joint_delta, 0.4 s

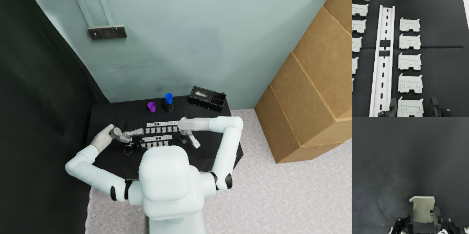R joints 99 27 -126 -91 -44 -47 31, 404 -106 43, 4 6 -100, -55 83 3, 30. L joints -72 58 100 -83 -39 5 -53, 394 199 48, -2 -60 -80, -100 -5 7, 54. Camera -177 -25 1336, 52 -3 -85, -10 -100 -2

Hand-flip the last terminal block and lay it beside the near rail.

R538655520339339597425493 L481478470550364586408505
